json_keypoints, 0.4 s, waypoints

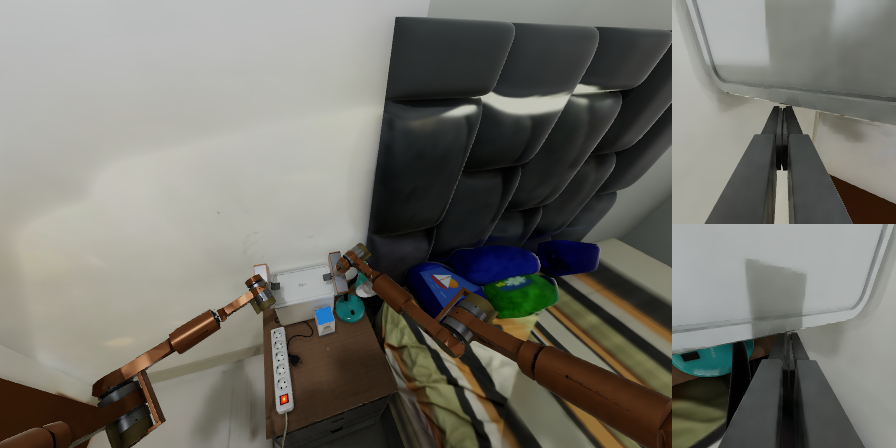R 761 -13 162, 49 9 -87, 85 19 49, 0. L 702 263 165, 49 12 -86, -84 -19 -50, 0. Base. Camera 161 2 938, 78 -2 -62, -2 -100 1
{"right": {"points": [702.8, -23.5, 266.6, 752.8, -14.7, 157.4, 769.7, -10.9, 167.3]}, "left": {"points": [642.9, 248.3, 268.5, 693.2, 260.9, 159.8, 710.1, 264.7, 169.9]}, "base": [0.0, 0.0, 0.000]}

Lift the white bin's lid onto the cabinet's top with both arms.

{"right": {"points": [702.4, -19.5, 272.6, 752.2, -10.7, 163.3, 769.1, -6.9, 173.2]}, "left": {"points": [644.1, 247.2, 272.2, 694.3, 259.3, 163.5, 711.2, 263.1, 173.5]}, "base": [-0.1, 0.1, 0.001]}
